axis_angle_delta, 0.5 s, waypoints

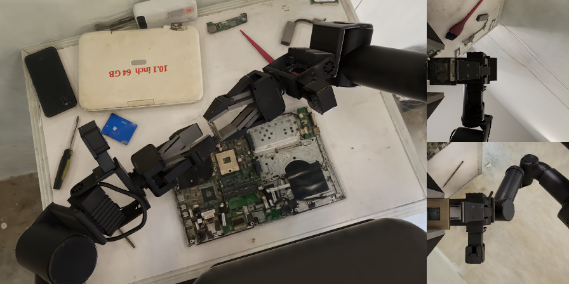R 354 -11 159, -34 94 -1, 67 25 70, 37. L 339 24 159, 35 -94 0, -66 -25 71, 51. Camera 167 47 755, 26 -7 -96, -25 -97 0

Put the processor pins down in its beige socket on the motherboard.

right position: 0.0 0.0 0.0; gripper: 3.0
left position: 0.5 -1.6 0.0; rotation: 0.49 -0.60 -0.64 0.3; gripper: 5.1
